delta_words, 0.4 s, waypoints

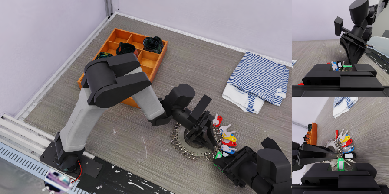R 234 687 227, -22 64 74, 64 66 -38, 18. L 230 695 291, 79 18 -58, -59 -2 -81, 17. Camera 719, 1 82 57, 100 -1 0

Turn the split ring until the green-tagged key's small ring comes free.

R left 2 up 5 away 3 tipaway 1 tipleft 1 close 18 L down 3 near 2 tipleft 1 close 17
